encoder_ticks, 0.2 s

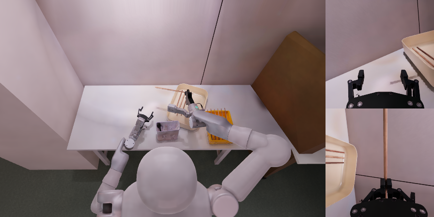R joints 126 42 -128 -111 43 44 -12, 605 -157 303, 95 12 -29, 30 0 96, 3. L joints -13 23 26 -94 -11 2 -1, 588 97 137, 90 -43 8, -39 -88 -26, 69. Camera -81 16 1206, 54 -2 -84, -4 -100 0
3481,2529,590,790,2538,2550,1913,3,1902,2315,2338,978,1921,2067,2032,69

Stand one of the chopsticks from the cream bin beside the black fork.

3564,2525,534,759,2451,2515,1984,0,1902,2315,2338,978,1921,2067,2032,69
